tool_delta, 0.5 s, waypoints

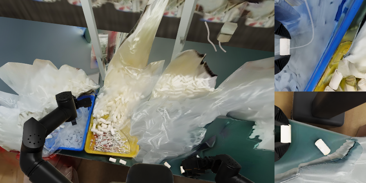R 274 1228 173, -40 91 -2, -6 0 100, 33. L -396 1189 454, -12 99 -9, 39 -4 -92, 32. Camera 1252, 0 87 49, 100 0 0

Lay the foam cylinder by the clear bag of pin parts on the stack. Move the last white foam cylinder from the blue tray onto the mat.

R513501460500500499499 L496501456500500500500
